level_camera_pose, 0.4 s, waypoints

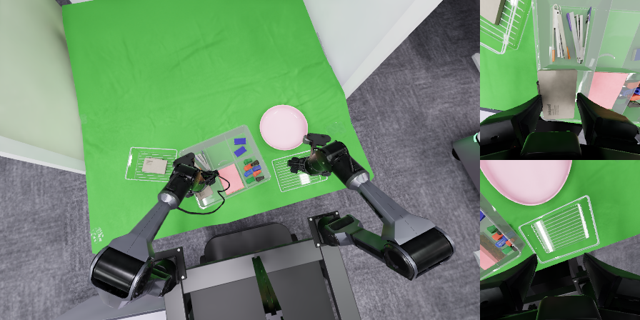R 238 748 136, 0 100 2, 99 0 -12, 80. L -146 800 84, 0 100 -1, 89 1 46, 59. Camera 884, 0 97 22, 100 0 0
R559687284500600502599500488080 L463700271500600499589501546059

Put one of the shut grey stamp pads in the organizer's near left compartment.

R579683284501600500598499480079 L469701270500600500591500541049
